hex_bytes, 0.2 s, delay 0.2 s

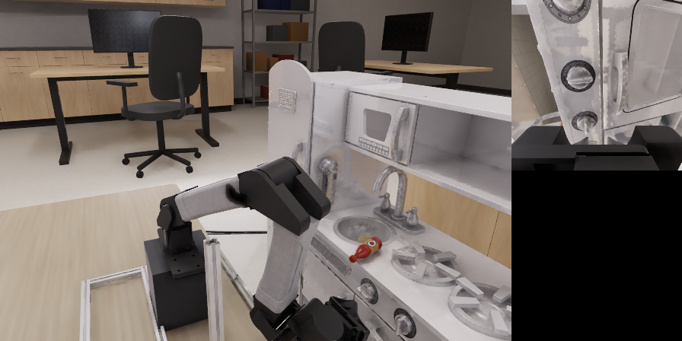R 200 540 601, 84 22 49, -22 97 -6, 30. Camera 734, 0 35 94, 100 0 0

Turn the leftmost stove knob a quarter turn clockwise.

7FD7FF7B77FE7F87FE995
